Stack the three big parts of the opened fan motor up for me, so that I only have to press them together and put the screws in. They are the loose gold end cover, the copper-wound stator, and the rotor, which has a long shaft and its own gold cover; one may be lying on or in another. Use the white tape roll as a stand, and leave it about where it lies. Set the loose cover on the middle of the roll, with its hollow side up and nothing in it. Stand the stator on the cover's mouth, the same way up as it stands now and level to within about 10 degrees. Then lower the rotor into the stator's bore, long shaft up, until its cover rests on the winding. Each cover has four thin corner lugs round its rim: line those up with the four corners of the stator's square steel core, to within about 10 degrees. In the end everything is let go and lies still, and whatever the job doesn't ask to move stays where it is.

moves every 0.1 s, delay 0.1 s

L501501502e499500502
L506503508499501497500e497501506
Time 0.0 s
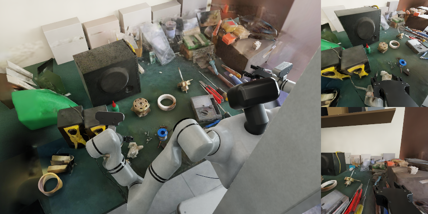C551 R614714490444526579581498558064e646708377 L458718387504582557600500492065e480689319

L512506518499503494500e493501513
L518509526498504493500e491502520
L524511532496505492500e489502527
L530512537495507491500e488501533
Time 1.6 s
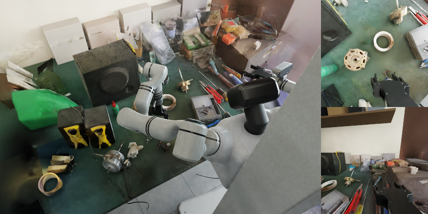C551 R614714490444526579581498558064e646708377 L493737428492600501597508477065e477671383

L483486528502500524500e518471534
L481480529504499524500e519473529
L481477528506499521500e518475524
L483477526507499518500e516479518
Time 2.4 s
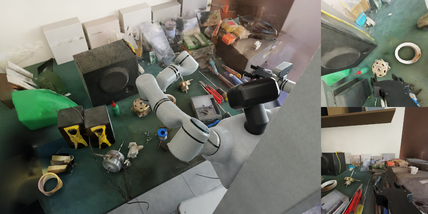C551 R614714490444526579581498558064e646708377 L482725444449586511584552484065e487657397

L499498502
hold
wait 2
L498504500498508500500
L496509500497516499500
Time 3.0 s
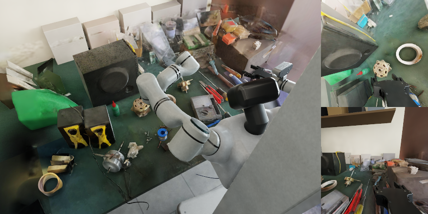C551 R614714490444526579581498558064e646708377 L482725445450585514582552476065e485657396

L493512498497518499500
L491513497498518499500
L491513498498517500500
L490513499498516500500
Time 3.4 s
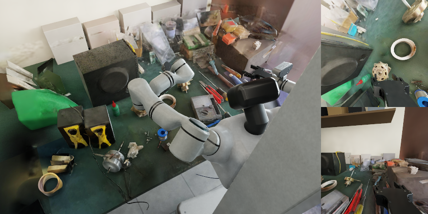C551 R614714490444526579581498558064e646708377 L479730445456586524573550453065e478658390

L494509500498511500500
L494509500499504500500
L495510502
L493512502500501500500
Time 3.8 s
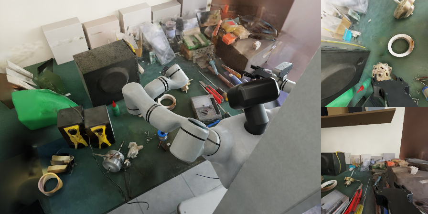C551 R614714490444526579581498558064e646708377 L477734445457587526569550447065e475659387

L495512502500502499500
L496510501
L496508500
L496507501
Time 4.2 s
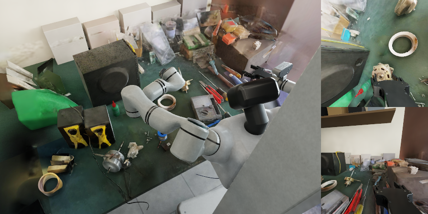C551 R614714490444526579581498558064e646708377 L475737446458587527569549447065e474661386

L498505500
L499502500
L500501500499501500460
L500501499499500500460
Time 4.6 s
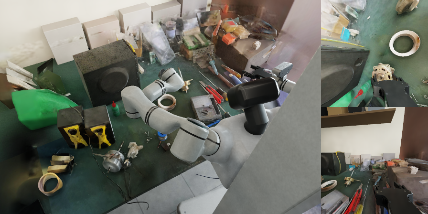C551 R614714490444526579581498558064e646708377 L475738446459587526568549446061e474661386

L499501500500500500460
L499501500500500500460
L500500500500500500460
L500494500
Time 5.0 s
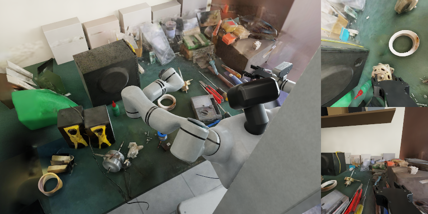C551 R614714490444526579581498558064e646708377 L475738446459587526568549446061e474661386

L500489500
L500487500
L501486500
L501485500
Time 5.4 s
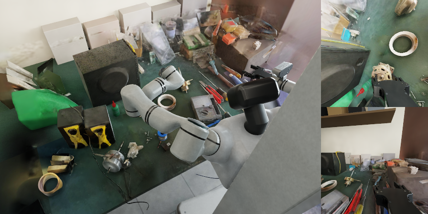C551 R614714490444526579581498558064e646708377 L475733446459587526568549446061e474659386

L501487501
L500493501
L501497500
hold
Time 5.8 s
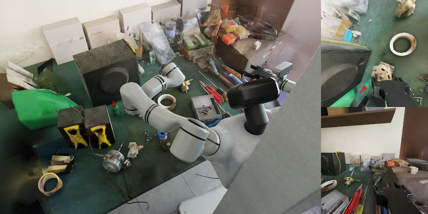C551 R614714490444526579581498558064e646708377 L475731446458587526568549446061e474657386

hold
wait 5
L501494501502500496490
L502489503504500493490
L499486503504500492490
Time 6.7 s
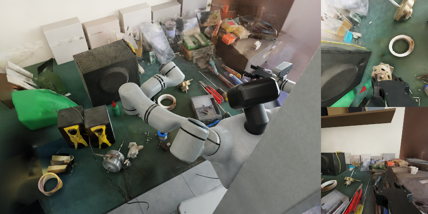C551 R614714490444526579581498558064e646708377 L476728447463588529571547447061e472656384

L499492500502500494490
L501494502504499491490
L505495504506500486490
L503493506507500483490
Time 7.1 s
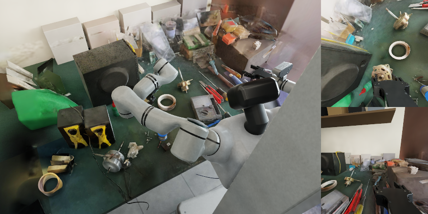C551 R614714490444526579581498558064e646708377 L478725449476591535576540449061e467655378

L502494504507500483490
L502494505507499483490
L502495504507499483490
L503494505507499483490
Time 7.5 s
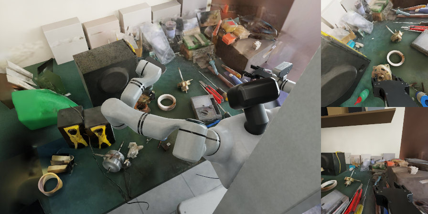C551 R614714490444526579581498558064e646708377 L481721451499589545583525451061e462657367

L503495504507499483490
L504494505507499482490
L504495505507499482490
L505495506507499482490
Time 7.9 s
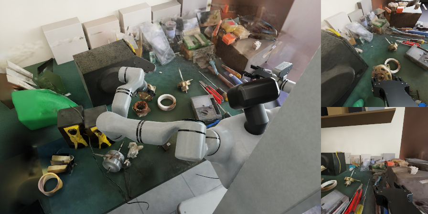C551 R614714490444526579581498558064e646708377 L483717454523581555587508452061e460662358

L506495506506499482490
L506494506506499482490
L506493506507499482490
L506494506507499481490
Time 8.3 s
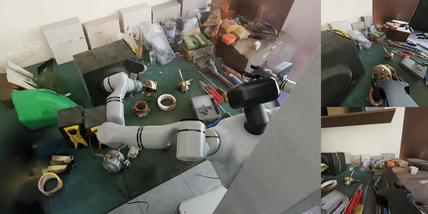C551 R614714490444526579581498558064e646708377 L485714457541567562587492452061e462669356

L507494505507500481490
L507494506507500481490
L507493506507499482490
L507493506506500482490
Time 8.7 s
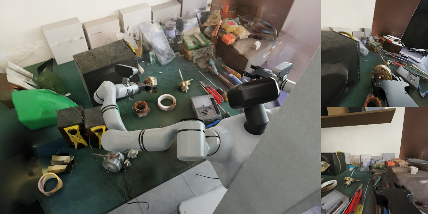C551 R614714490444526579581498558064e646708377 L487711459554550568584478450061e465675356

L508493506507500482490
L508492507507500481490
L509491507507501481490
L506494505504500489490
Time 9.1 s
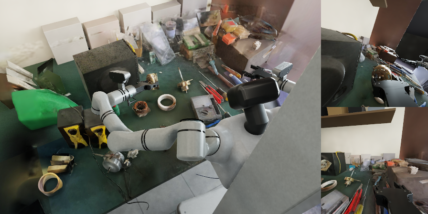C551 R614714490444526579581498558064e646708377 L488708461564529571576463447061e468680360

L505497502501500496490
hold
hold
hold
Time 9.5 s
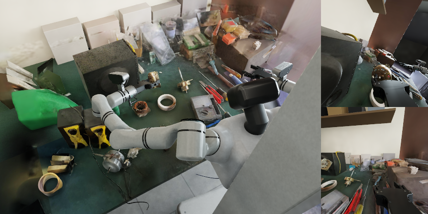C551 R614714490444526579581498558064e646708377 L490707462565526571575461446061e469680362

R486501497493500504462
R471502494486500507462
R462501492485499507473
R464502492485499507491e511497510
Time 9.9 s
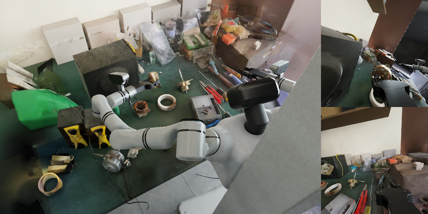C551 R605714488442533574581516556028e646708379 L490708462565526572575461446061e469681362

R464502492484499508500e515495513
R469502494485500506500
R467501494485499506500
R463501492485499508500e501497523
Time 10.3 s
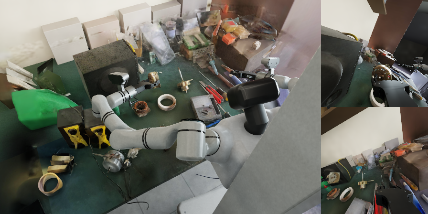C551 R591716485437542565578539549026e648707386 L490708462565526572575461446061e469681362

R463501492485499508500e503496523
R466501494485499507500
R466501494485499507500
R464501492484499508500
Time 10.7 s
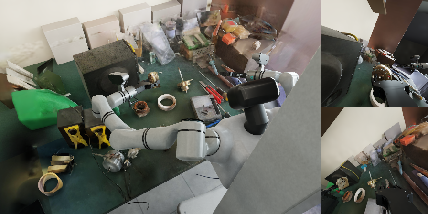C551 R575716481431549553571561536026e646706396 L490708462565526572575461447061e469681362

R463501491484499508500e495494523
R463501492484499508500e497493522
R465500493485500508500
R465500493484500509500
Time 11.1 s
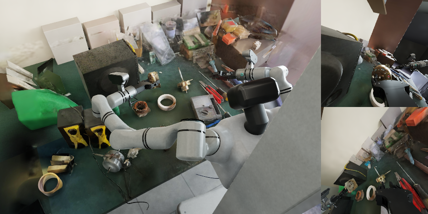C551 R563717479425551543563574521026e642704404 L490708462565526572575461447061e469681362

R462501491484499509500e489494517
R463500491484499509500e492493517
R464500492485499508500
R465500493484500509500
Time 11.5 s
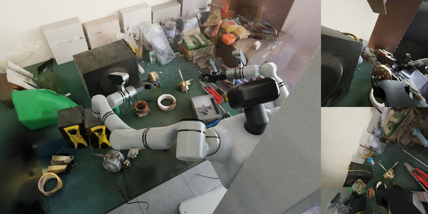C551 R548718476419550531553584502026e637702410 L490708462565526572575461447061e469681362

R462499491483500510500
R462499491483500509500e489493513
R462499491484499509500e491492514
R465499494485499509500
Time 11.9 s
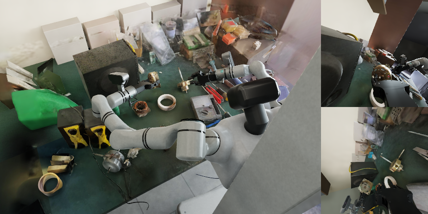C551 R532719472412544518541589479026e629700415 L490708462565526572575461447061e469681362

R465499494484500509500
R462498490483500510500
R462499490483500510500e484492509
R463499490483500509500e484490511
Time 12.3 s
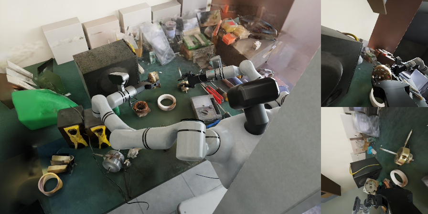C551 R519719469407536509530586460026e623698418 L490708462565526572575461447061e469681362

R468499494485500508500
R472498495488500507500
R475498493489500506500
R485498495494500504500
